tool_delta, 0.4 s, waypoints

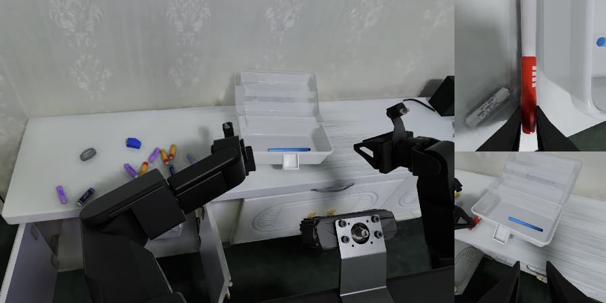R 382 505 516, -43 57 70, 85 0 52, 29. L 111 678 550, 26 89 37, 95 -31 8, 15. Base. Camera 1022, 9 73 67, 99 -12 0

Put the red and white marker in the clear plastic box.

R500500500500500500501 L533544379499497514485 B500500500
